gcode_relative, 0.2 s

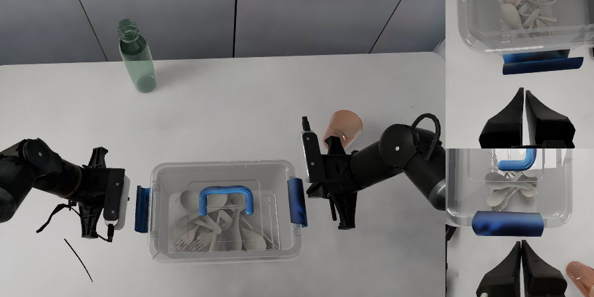R 246 -174 148, 0 39 -92, 100 -2 0, 0. L 256 199 122, 0 -39 -92, -100 2 -1, 0. Camera 45 10 834, 40 -2 -92, -5 -100 0

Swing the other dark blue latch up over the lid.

T2 G91 G1 X-0.2 Y0.2 Z-2.8
